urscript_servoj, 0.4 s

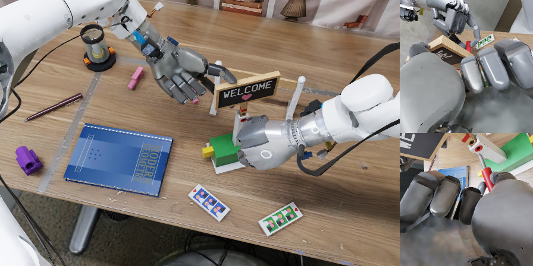R joints 6 -48 -70 -117 -111 53 -25, 456 30 176, 66 27 -70, 48 -87 12, 12, tips -39 -154 232, -38 -173 231, -11 -138 135, 9 -142 131, 21 -151 119. L joints -32 50 98 -74 -64 53 -63, 502 102 270, -52 -85 3, -4 -1 -100, 66, tips -63 135 231, -64 216 230, -18 148 133, 0 151 127, 13 162 117. Camera 28 57 903, 51 11 -86, 20 -98 0
servoj([0.1087, -0.8437, -1.2173, -2.0432, -1.9318, 0.9289, -0.4419]) # right
rq_move(222) # right
set_thumb([-0.039, -0.154, 0.232]) # right
set_index([-0.038, -0.173, 0.231]) # right
set_middle([-0.011, -0.138, 0.135]) # right
set_ring([0.009, -0.142, 0.131]) # right
set_little([0.021, -0.151, 0.119]) # right
servoj([-0.5563, 0.8660, 1.7183, -1.2901, -1.1135, 0.9315, -1.0932]) # left
rq_move(77) # left
set_thumb([-0.063, 0.135, 0.231]) # left
set_index([-0.064, 0.216, 0.230]) # left
set_middle([-0.018, 0.148, 0.133]) # left
set_ring([0.000, 0.151, 0.127]) # left
set_little([0.013, 0.162, 0.117]) # left

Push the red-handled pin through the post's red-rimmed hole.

rq_move(255) # right
servoj([-0.5310, 0.8580, 1.7213, -1.2734, -1.1118, 0.9083, -1.0831]) # left
rq_move(194) # left
set_thumb([-0.063, 0.134, 0.231]) # left
set_index([-0.064, 0.215, 0.230]) # left
